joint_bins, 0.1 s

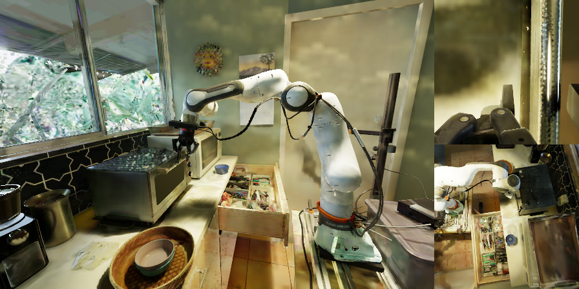R joints -5 15 5 -89 16 110 74, 674 54 245, 10 29 -95, 98 15 15, 44. Camera 202 768 495, 36 -91 -21, -93 -36 -4

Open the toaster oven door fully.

127 120 128 113 132 140 123 127
